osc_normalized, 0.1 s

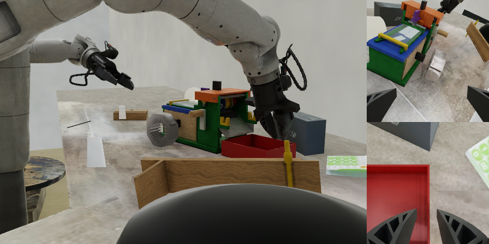R 615 -273 76, 40 13 -91, 30 -95 0, 24. L 348 209 166, 40 -81 -43, -77 -55 31, 90. Camera 49 -1060 294, 37 91 -19, 93 -37 0

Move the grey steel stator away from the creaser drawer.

[0.000, 0.000, 0.000, 0.000, 0.000, 0.000, 0.43, 0.049, -0.064, 0.005, 0.055, 0.022, -0.038, -1.00]
